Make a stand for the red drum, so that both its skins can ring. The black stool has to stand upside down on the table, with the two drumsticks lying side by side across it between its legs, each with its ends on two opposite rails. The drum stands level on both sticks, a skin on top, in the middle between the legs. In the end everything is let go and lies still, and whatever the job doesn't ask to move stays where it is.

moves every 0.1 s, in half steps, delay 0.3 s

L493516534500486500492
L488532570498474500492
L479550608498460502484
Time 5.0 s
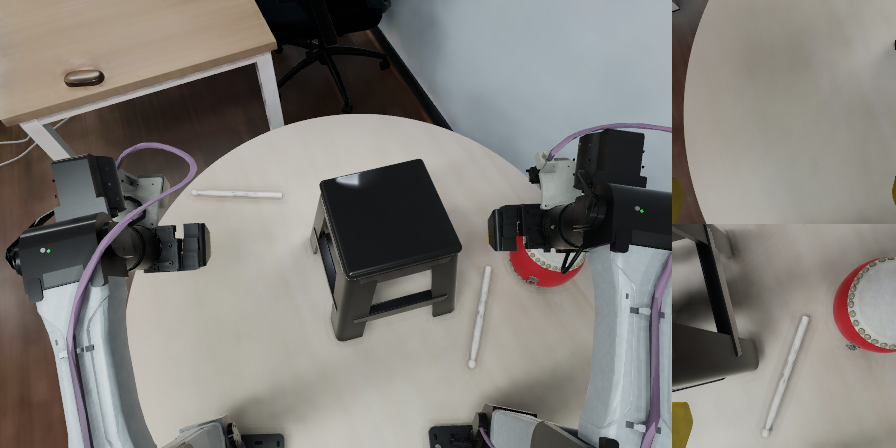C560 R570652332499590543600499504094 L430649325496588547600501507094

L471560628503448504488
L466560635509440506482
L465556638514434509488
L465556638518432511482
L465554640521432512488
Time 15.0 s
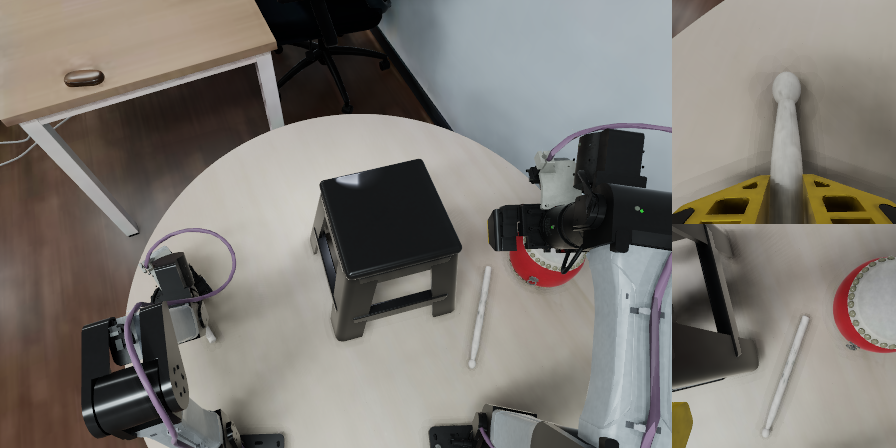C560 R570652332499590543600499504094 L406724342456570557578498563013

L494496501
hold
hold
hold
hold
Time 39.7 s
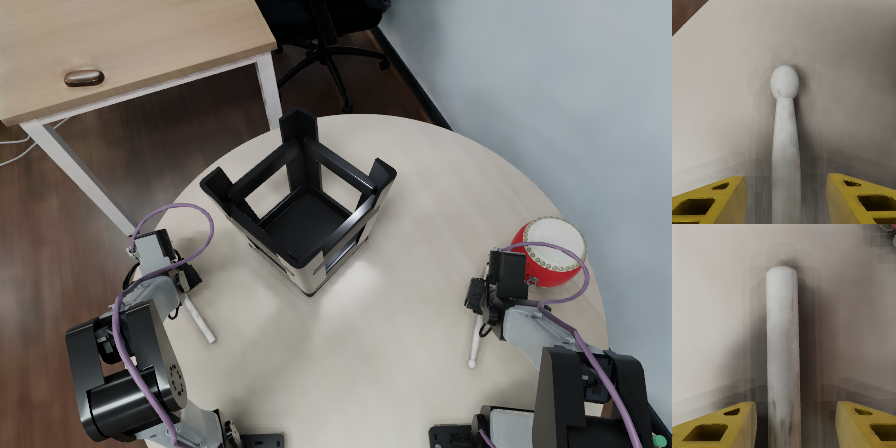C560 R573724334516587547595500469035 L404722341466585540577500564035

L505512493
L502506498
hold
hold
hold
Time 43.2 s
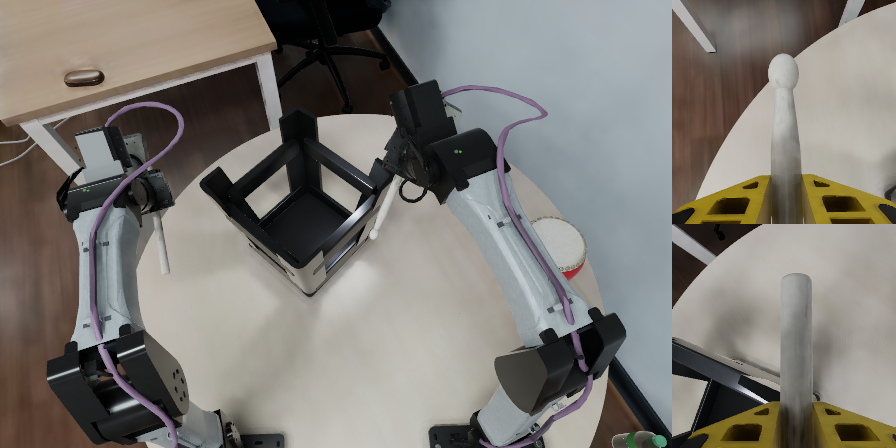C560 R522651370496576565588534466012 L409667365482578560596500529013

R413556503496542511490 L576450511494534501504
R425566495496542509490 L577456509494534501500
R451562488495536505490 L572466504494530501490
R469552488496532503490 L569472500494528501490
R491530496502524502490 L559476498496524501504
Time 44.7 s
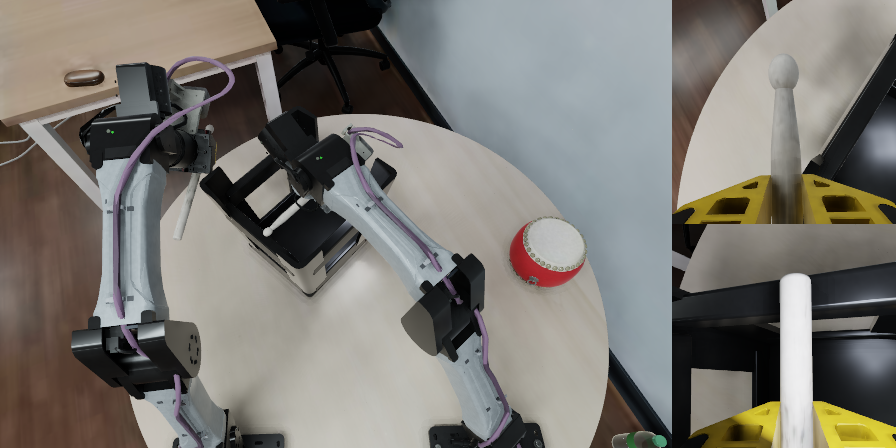C560 R490671372509580559569537438012 L436651372503581559599504489013

R500486498502500502504 L504484499
R498492498 L502488500504500499504
R498496500500500500490
L502502500500500500490
R500502500500500500504
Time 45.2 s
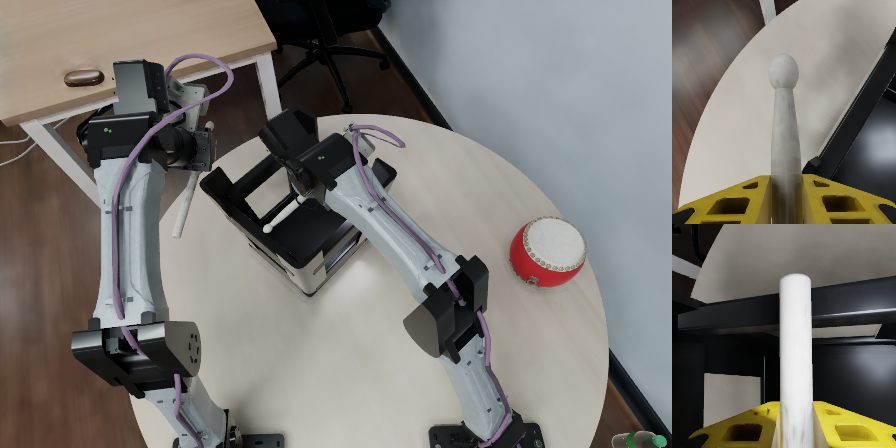C560 R491669373509579561568540439012 L436649373504580560599504488013

R502510498 L500502500500500500504
R502512498497500496490
R502510498 L500502498500500500490
R502510498
R502510498 L500500498500500500504
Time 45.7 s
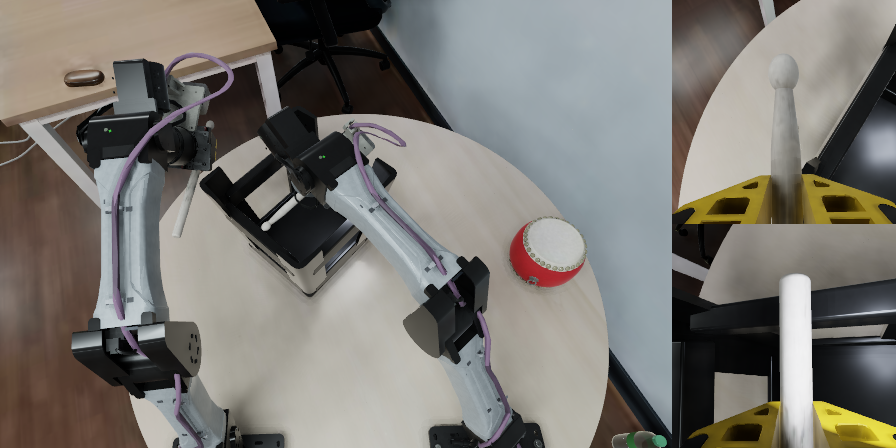C560 R490667373508578562568541440013 L437649373504580560599504488013

R502508498 L500496500
L500494500502500500490
L500494500
L500494500502500500504
R500512498498498500490 L498494500
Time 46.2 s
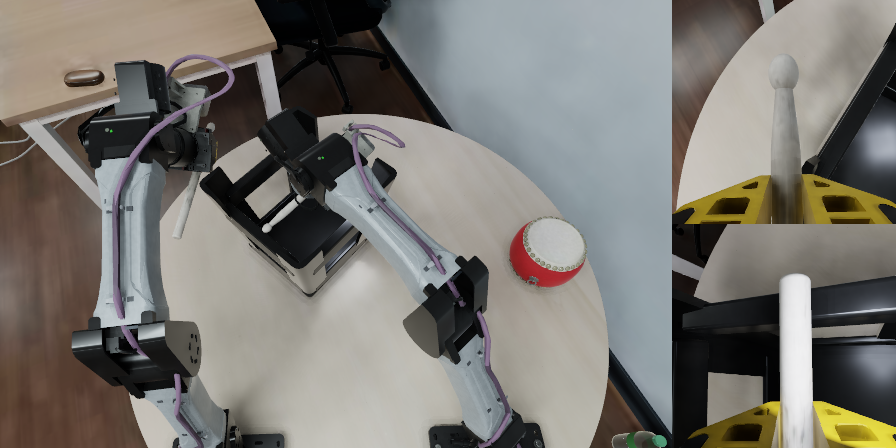C560 R490668373509578562568540439012 L437650372505580560599503488013

R497522496 L498494500502500500490
R495526497 L500494500
R490516500503496505490 L500494500502500500504
R489504504506496509490 L500494500
R487498507508498509490 L500494500502500502490
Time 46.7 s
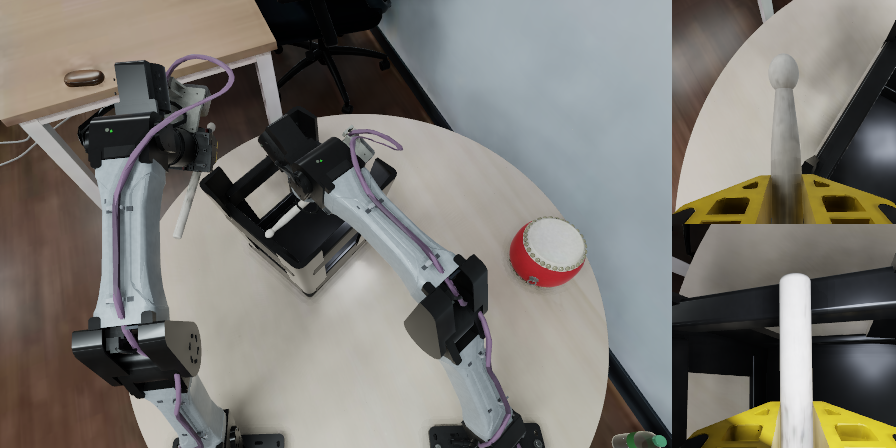C560 R491673371511580559570536438012 L437650373505580560599503488013

R487500507506498507490 L500494500
R487502507504498507490 L500496500502500502504
R489502506503498505490 L498496500
R491502504 L498498500500498500490
R491502504
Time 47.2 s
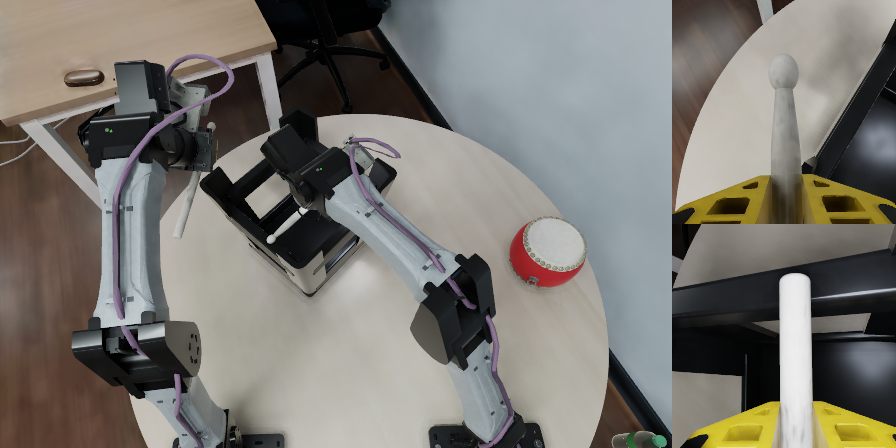C560 R491676371510579560569538439012 L437649373505580560599503488013

R493502504 L498502500498498500504
R493502504
R495502503 L498502500498498500490
R494502501
L498504500498500500504
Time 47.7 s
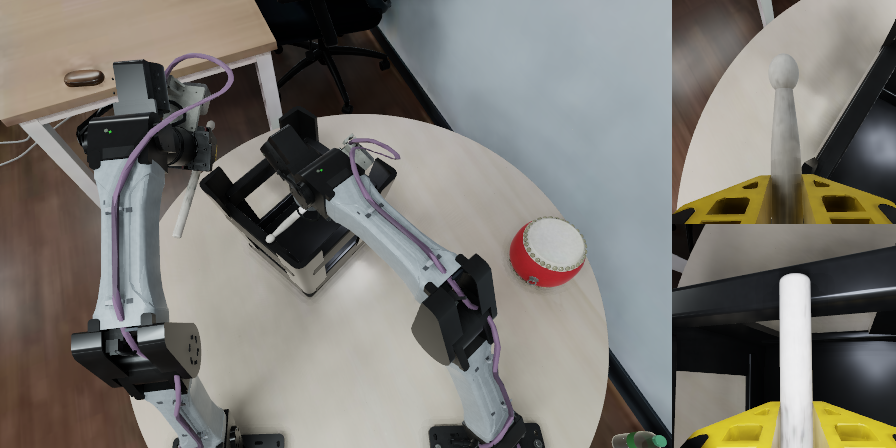C560 R491676371509579561569539439012 L437649373505579561599503488013

L500508498
L500510498496500499490
L500510498
L500508500498500500504
L500506502
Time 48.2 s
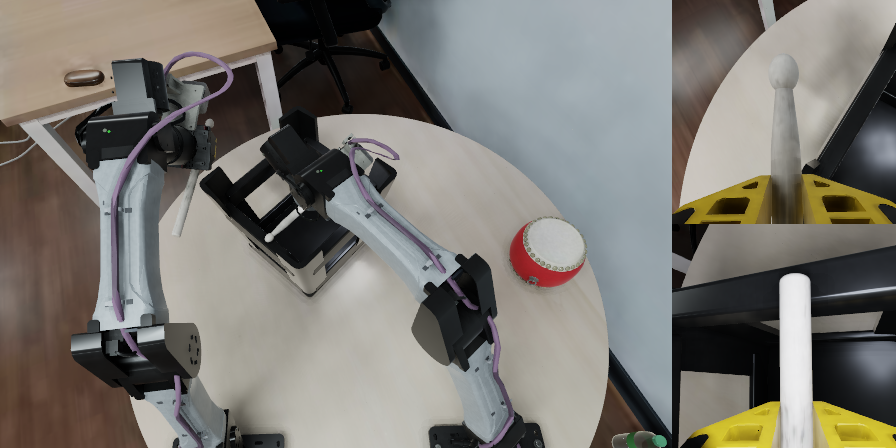C560 R490676372509578562569540439012 L437648373505579561599504488013

L500506502498500500490
L498506502
R500502498498498500517 L500506502498500500504
R500502498498498500517 L500506502
R500502498498498500514 L500506502498500500490
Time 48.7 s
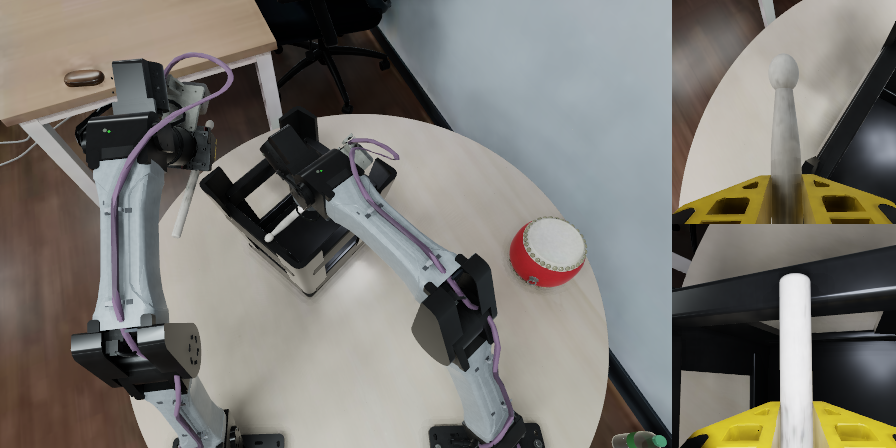C560 R490676372509578562569540439012 L437648372505579561599504488013

L500506502
R504498501 L500504502500500498504
R504498501
R509474496 L500500500500500500490
R513450491
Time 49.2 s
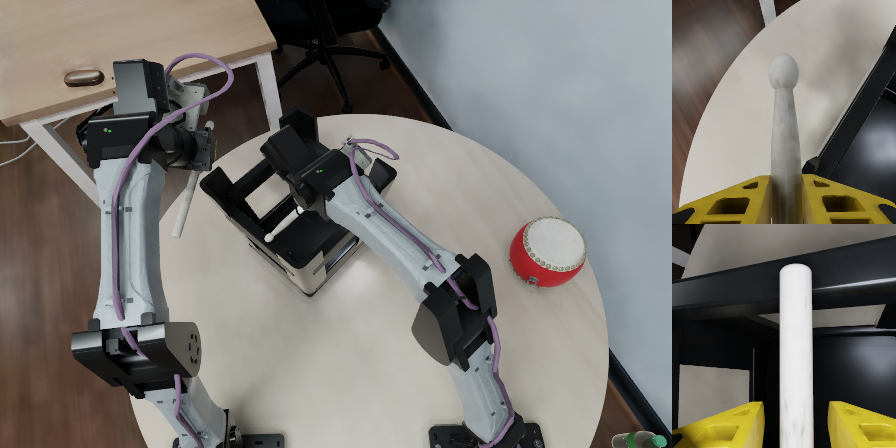C560 R489676371507579561569540440028 L436649373504580560599504488013

R520416480504500499500 L500500500500500500504
R525392471507500503500
R546394454504500499511 L544500503496516501490
R563388440502500500511 L587502509492530502490
R596400442500502498514 L627514513490546502504
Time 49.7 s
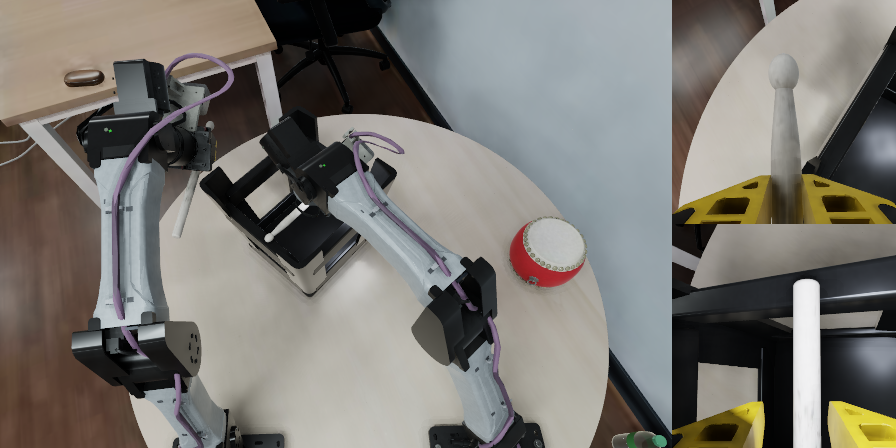C560 R490669371506579562569541441028 L436649373504580560599504488013

R618416449495504497509 L643526510486554501500
R642458465488508492512 L638546507484556501490
R655498481480512490508 L633556510486558501490
R653534489475512487511 L623568512488556502504
R646546495473510487507 L613568516492552502500
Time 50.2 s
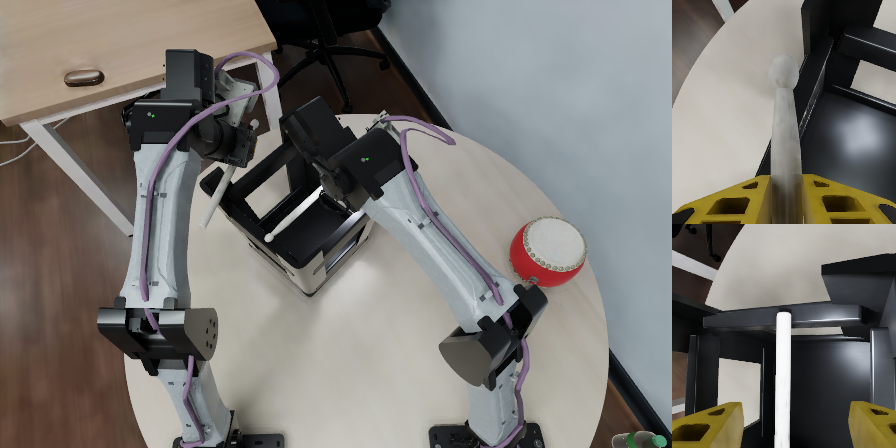C560 R503650361505577563568544441049 L456651376516582554594504466013

R638550496476508491510 L588558519498542500490
R635546499478508492507 L566546521502532498490
R633548500482508493500 L539526519505522497504
R627546505487508495500 L521520514505514497500
R627550505487506497500 L512516510504508497490
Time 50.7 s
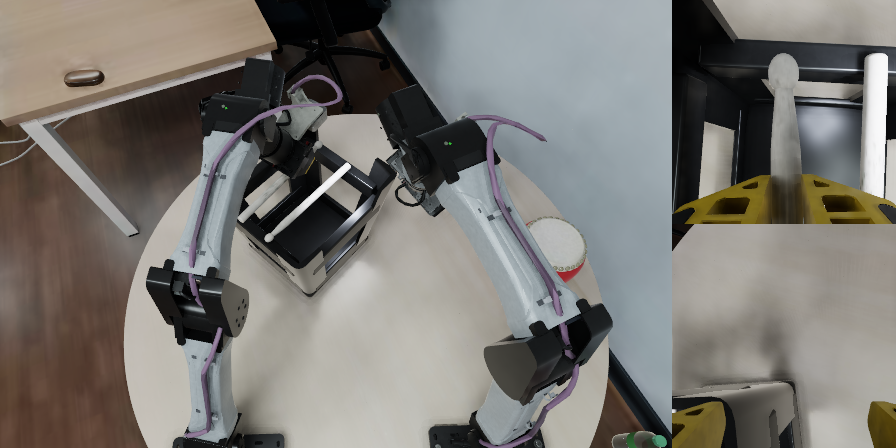C560 R535657360518586548564527428065 L479665379530587539579500439013

R626548507489506496500 L509512504502506498490
R628550507491506496500 L507498505504504497504
R626550507493506495500 L507498503504504497500
R626550505495506495500 L506498501504504497490
R627550505494506493500 L506498501504504497490
